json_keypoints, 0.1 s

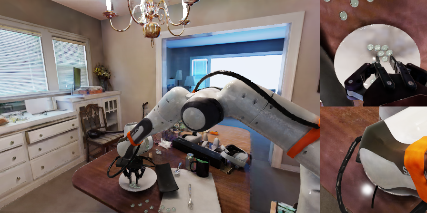R 724 -3 23, 0 0 -100, 86 50 0, 34. Camera 123 515 621, 61 -77 -20, -78 -62 0
{"arm": {"points": [724.5, -3.5, 143.4, 701.2, -16.5, 23.4, 747.7, 10.4, 23.5]}}

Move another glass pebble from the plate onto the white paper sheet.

{"arm": {"points": [720.6, -3.1, 140.5, 697.2, -16.3, 20.5, 743.5, 10.5, 20.4]}}
